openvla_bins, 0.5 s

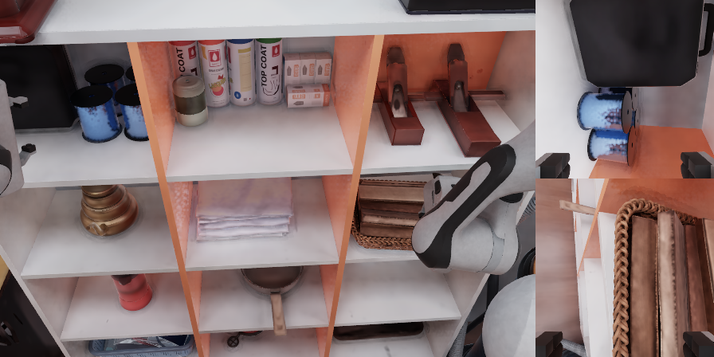R 361 126 1037, -17 40 90, 6 -91 42, 78. L -431 -92 802, 32 -42 85, 8 -88 -47, 75. Camera 907, -1 -74 -67

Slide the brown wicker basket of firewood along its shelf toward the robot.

126 130 121 122 129 128 254 128 128 128 128 128 128 254
